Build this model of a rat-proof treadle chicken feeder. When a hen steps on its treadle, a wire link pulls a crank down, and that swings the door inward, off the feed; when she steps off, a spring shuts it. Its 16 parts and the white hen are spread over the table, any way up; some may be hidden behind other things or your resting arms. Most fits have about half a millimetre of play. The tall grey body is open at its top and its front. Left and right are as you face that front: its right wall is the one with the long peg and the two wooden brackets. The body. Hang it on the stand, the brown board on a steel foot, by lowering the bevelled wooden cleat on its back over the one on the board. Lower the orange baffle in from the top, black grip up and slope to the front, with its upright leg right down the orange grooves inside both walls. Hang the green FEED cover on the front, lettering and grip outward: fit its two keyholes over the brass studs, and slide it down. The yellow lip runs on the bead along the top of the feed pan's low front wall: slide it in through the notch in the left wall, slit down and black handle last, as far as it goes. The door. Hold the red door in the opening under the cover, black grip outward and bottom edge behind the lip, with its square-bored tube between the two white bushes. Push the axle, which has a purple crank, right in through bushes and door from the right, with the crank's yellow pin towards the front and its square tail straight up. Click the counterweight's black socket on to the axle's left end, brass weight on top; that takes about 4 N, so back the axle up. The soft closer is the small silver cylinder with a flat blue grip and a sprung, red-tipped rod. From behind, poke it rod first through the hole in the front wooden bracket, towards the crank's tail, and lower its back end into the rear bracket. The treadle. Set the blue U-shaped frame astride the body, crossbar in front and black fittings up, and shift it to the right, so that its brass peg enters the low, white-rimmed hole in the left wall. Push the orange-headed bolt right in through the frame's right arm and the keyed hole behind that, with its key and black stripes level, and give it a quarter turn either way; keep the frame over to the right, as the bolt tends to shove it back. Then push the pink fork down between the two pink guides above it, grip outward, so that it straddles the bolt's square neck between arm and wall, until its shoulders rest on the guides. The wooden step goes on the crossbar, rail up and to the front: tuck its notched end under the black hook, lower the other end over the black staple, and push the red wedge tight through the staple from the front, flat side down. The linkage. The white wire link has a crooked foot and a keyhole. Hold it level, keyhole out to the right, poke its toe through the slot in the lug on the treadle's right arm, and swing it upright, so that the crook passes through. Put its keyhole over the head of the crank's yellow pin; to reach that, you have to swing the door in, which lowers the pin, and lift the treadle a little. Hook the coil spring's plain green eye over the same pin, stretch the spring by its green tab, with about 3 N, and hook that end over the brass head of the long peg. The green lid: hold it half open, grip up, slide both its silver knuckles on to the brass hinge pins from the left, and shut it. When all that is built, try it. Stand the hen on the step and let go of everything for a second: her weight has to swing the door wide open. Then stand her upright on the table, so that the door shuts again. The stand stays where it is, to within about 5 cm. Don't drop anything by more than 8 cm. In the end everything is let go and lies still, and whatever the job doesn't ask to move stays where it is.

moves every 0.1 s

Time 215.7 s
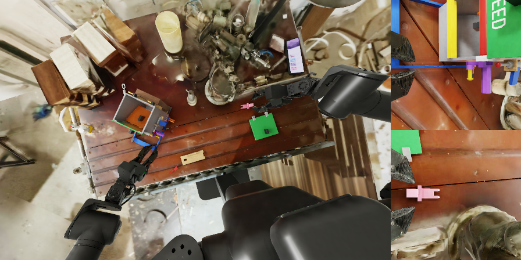C589 R571670286463593496488499599039e662586249 L445665232530573562590500457015e432547143

R496512497
R497508498
R498504498
R499502499
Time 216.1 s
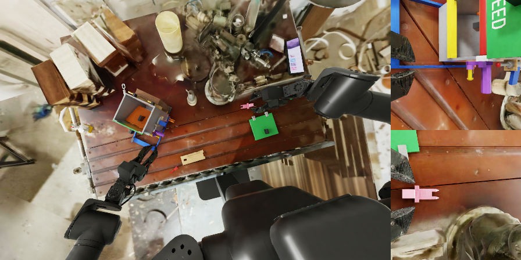C589 R570673285463593496488500599039e661588250 L445665232530573562590500457015e432547143

hold
hold
R500501499500499501460
R500501499500499501460
R502501499500500500470
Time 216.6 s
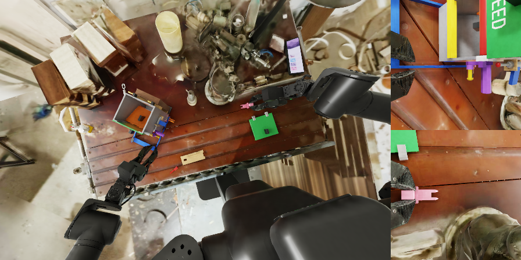C589 R570673285462592495487499599014e662588250 L445665232530573562590500457015e432547143

R501501499500500499487
R501501499500500499487
R501501499499500500487
hold
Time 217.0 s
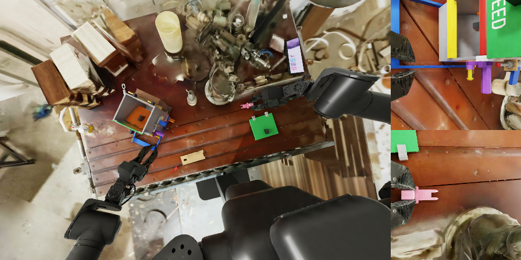C589 R570673285462593495487500599014e661588250 L445665232530573562590500457015e432547143

hold
hold
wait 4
R501492499
R501483499
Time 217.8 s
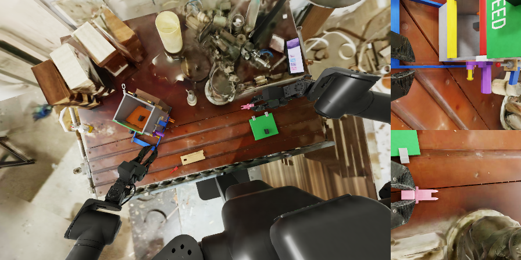C589 R571672284463593494487502599014e662587249 L445665232530573562590500457015e432547143

R496477502507497502490
R493477503513493504490
R488484498518488506490
R483490495522485508490
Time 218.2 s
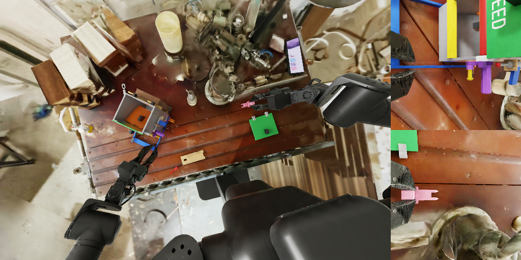C589 R567664285456589508476479595014e666583245 L445665232530573562590500457015e432547143

R479493488521484509490
R477492488520484509490
R473491488520483509490
R470490487520482509490
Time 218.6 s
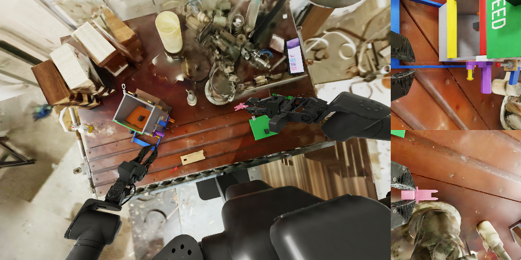C589 R556660282440577522460447575014e670582239 L445665232530573562590500457015e432547143

R466490486520482509490
R464489487520482509490
R460488486519481509490
R458488488519481508490
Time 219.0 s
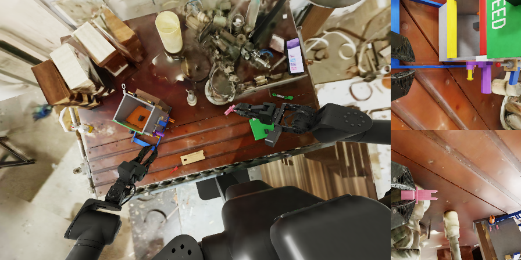C589 R542655277425561525452424543014e669586240 L445665232530573562590500457015e432547143

R455488488520481507490e486527509
R454487487521481507490e483530510
R452488486521482506490
R451487488522482505490
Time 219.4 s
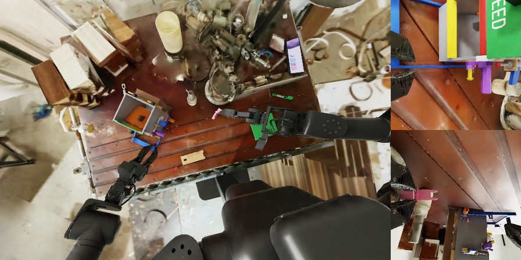C589 R524652272415548520452412503014e662597244 L445665232530573562590500457015e432547143

R449486487522481503490
R449486489524482503490
R448486490525484502490
R448488488525485500490
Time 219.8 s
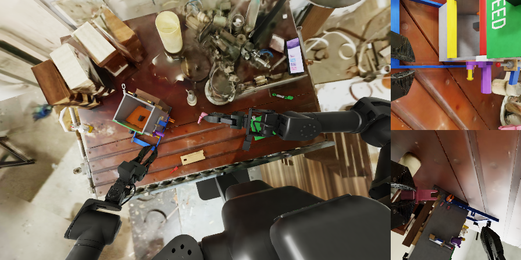C589 R505649267410541514457418462014e648605253 L445665232530573562590500457015e432547143

R447488489526485499490e457520521
R448489490526486498490e455517519
R450490493526490497490
R451491493528491496490
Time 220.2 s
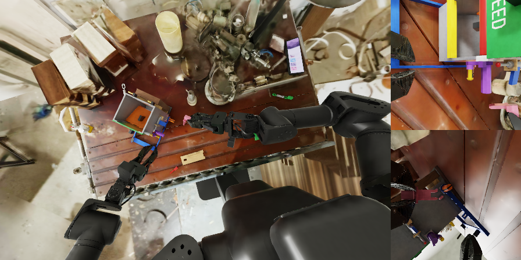C589 R486648264410540515462442428014e631611260 L445665232530573562590500457015e432547143

R454494493528493495490
R456495496528496495490
R460497498528499494490
R463499501528501494490
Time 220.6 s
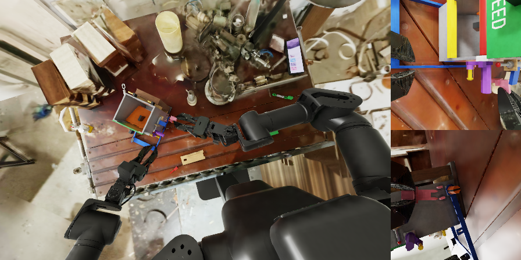C589 R471649265413540530460480411014e612613265 L445665232530573562590500457015e432547143

R472499502522501496490
R480499502516502497490
R489498502508502499490
R494496497
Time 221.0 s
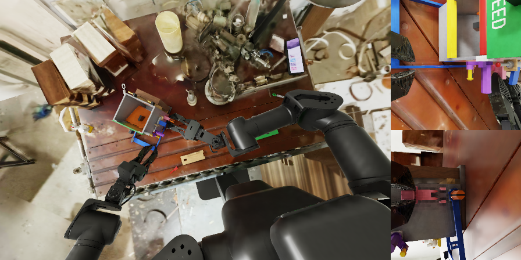C589 R465650266416537539457498410014e601613265 L445665232530573562590500457015e432547143

R498496500
R498496500
R498496499
R498496499
R498496500
R498496499
R498496499
R498496499
R498496499
R498496499
R498497500
R499497500
R499498500
R499498500
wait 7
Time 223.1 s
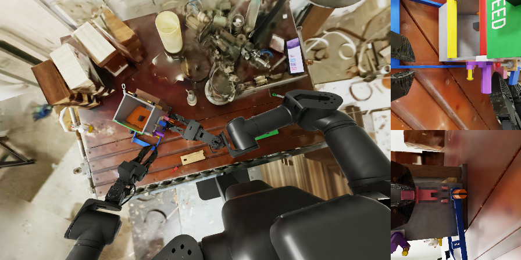C589 R465649266416536539457498410014e601613265 L445665232530573562590500457015e432547143

hold
R500502501
R499503501500499500490
R499505501
R499505501
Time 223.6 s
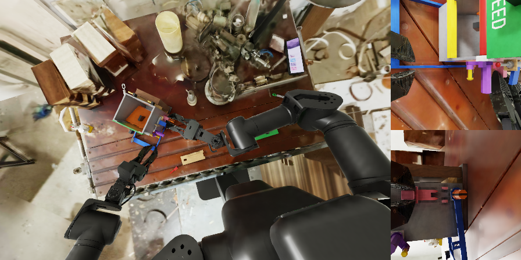C589 R464649266415536539458498409014e601613265 L445665232530573562590500457015e432547143

R499506501
R499506500500499499490
R499508500
R499507500
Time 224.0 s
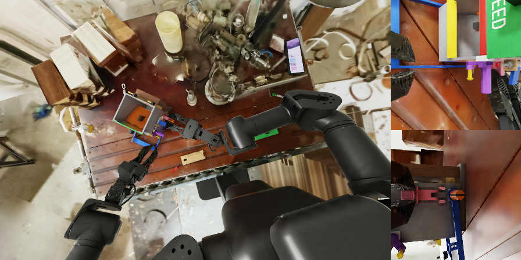C589 R463651266415536538458498409014e600613265 L445665232530573562590500457015e432547143

R500504500
R500500500
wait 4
R500502500501500501490
R500504500
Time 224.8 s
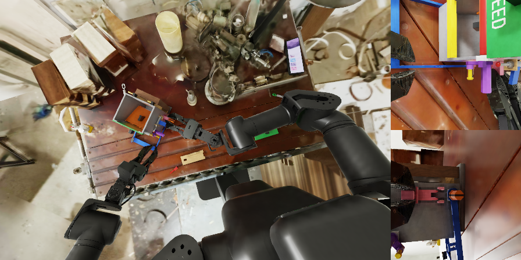C589 R463651266415536539458499409014e600613265 L445665232530573562590500457015e432547143

R500504500
R500503500
R500502500
R500502500
hold
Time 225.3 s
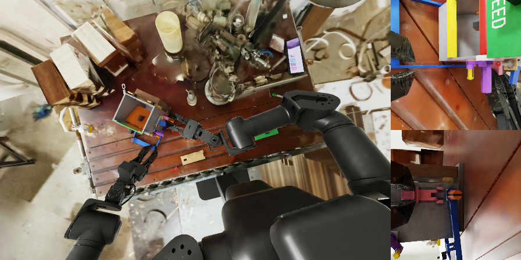C589 R463652266415535539458499409014e600614264 L445665232530573562590500457015e432547143

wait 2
R500502500
R500504500
R500505500
R500505500500499500490
R500505500
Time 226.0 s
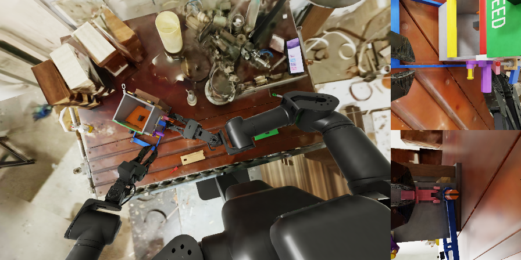C589 R463653266414535538459499409014e600614264 L445665232530573562590500457015e432547143

R501506501
R501506500
R501506500
R501504500
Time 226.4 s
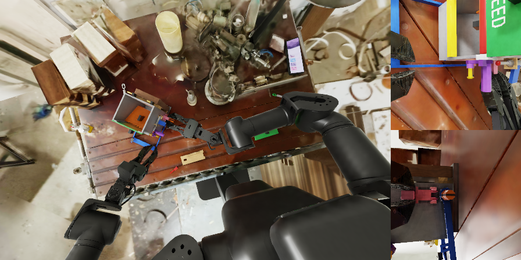C589 R463654267414535538459499409014e600615263 L445665232530573562590500457015e432547143

R501504499
R501504499e502506496
R501505500e502506495
R501506500
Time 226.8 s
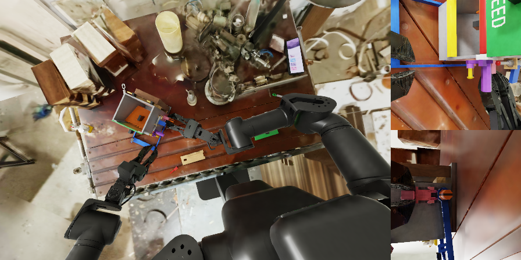C589 R463656267414535538459499409014e601616262 L445665232530573562590500457015e432547143

R501506500
R501505500
R501506499
R501506499
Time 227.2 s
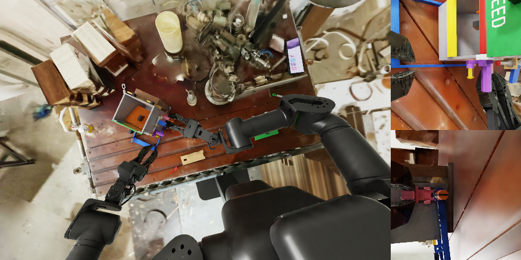C589 R463657267414535538459499409014e601617262 L445665232530573562590500457015e432547143

R501506499
R501505500
R501505500
R501505500
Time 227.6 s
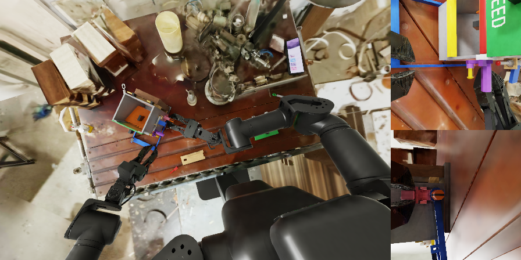C589 R463659267414535538459499409014e601617261 L445665232530573562590500457015e432547143

R501505499
R501505499
R501504500
R501503500e501504496
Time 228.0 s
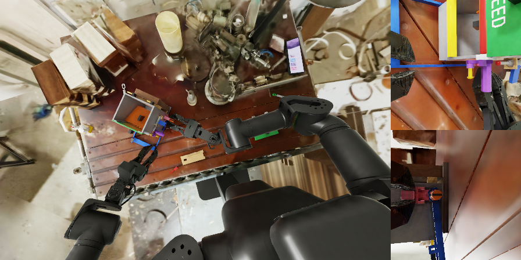C589 R463660267414535538459499409014e601618261 L445665232530573562590500457015e432547143

R501503499e501504496
R501503499
R501503499
R501503499
R501503499
R501503499
R501503499500500500514
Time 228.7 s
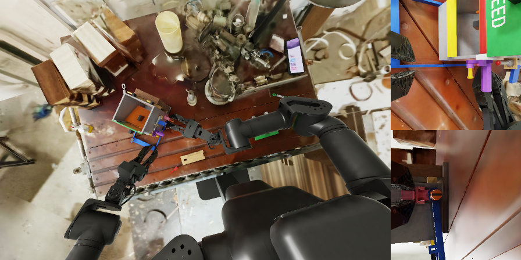C589 R463660267414534538459499409014e601619260 L445665232530573562590500457015e432547143

R501503499500500500513
R501503499500500499511
R501500500500500500505
hold
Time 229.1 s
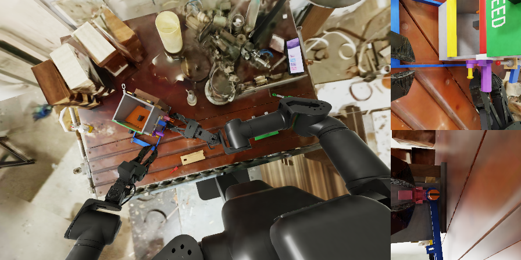C589 R463660267414535538459499409025e601619260 L445665232530573562590500457015e432547143

hold
hold
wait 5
R507497496 L504492498503507497540
R514494493 L509484496505513495540
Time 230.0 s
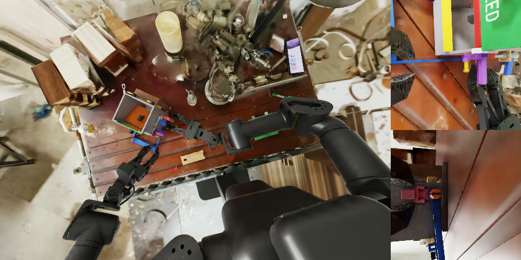C589 R465659265414534538459499409025e603619260 L448663231537570561587498450033e431547143

R526488493 L509477494507519494540
R534482494501501500500 L513471494509525492536
R536471512502503503500 L514471494510526493525
R534463527502503505500 L516471495511526495515
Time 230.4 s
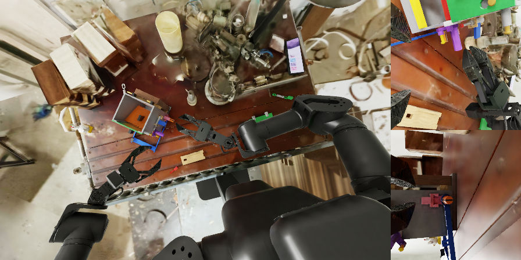C589 R477650266414532540458498409025e615615262 L456651228565557550563498422075e430551144

R534457539503505506500 L519471497512527496506
R534457540503505507500 L521472498513527496500
R535460539504506508500 L523473498513527497500
R537462541504507509500 L524474498513527498500
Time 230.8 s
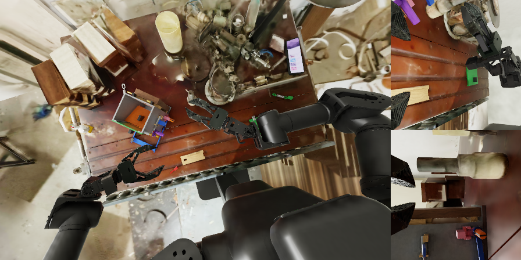C589 R490633281414520547452497412025e630608263 L466640225584546529527510404078e426557148

R529475534503505507500 L525474499514527499500
R523487530503505505500e521498490 L526475499515527500500
R512496517502503503500e510503492 L527477499516526501500
R505502507 L529478500516526501500
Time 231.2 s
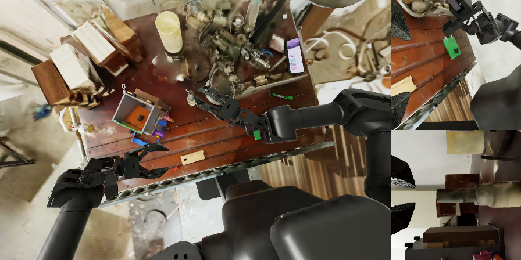C589 R497628290415512551448496415025e638606260 L477631224590543503489529405078e423564155

R501502501 L530479500516527501500
L530480500517527502500
L529483500517526502500
L528485501517526502500
